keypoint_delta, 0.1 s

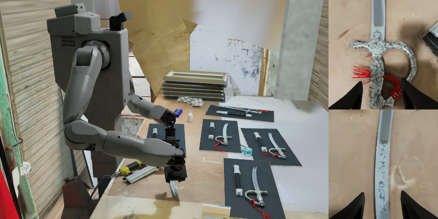R 47 860 1352, -6 86 51, 99 0 12, 45. L 35 862 1598, 0 86 -52, -100 -1 -2, 50. Camera 914, 0 34 94, 100 0 0

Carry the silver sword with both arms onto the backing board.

R498505506496500501506500499 L503503496496501501505501500
